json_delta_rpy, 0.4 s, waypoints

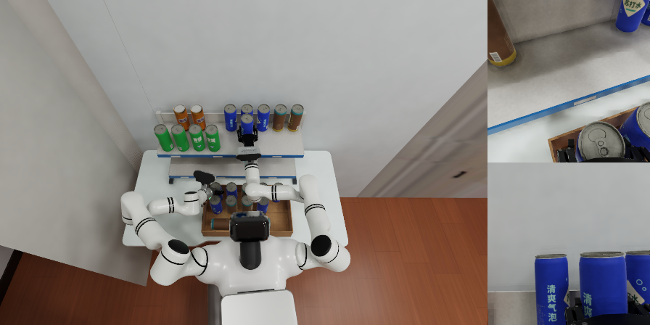R 585 -22 390, 100 3 0, 3 -100 0, 56. L 409 148 130, 54 -20 -82, -36 -93 0, 61. Camera -150 29 1319, 51 -2 -86, -5 -100 0

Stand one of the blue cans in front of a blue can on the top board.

{"right": {"position": {"x": -0.1, "y": 0.1, "z": -2.1}, "rotation": {"roll": -0.1, "pitch": 0.2, "yaw": 0.0}, "grip": 0.31}, "left": {"position": {"x": 0.0, "y": -1.4, "z": -0.9}, "rotation": {"roll": -0.2, "pitch": 0.1, "yaw": 0.0}, "grip": 0.93}}
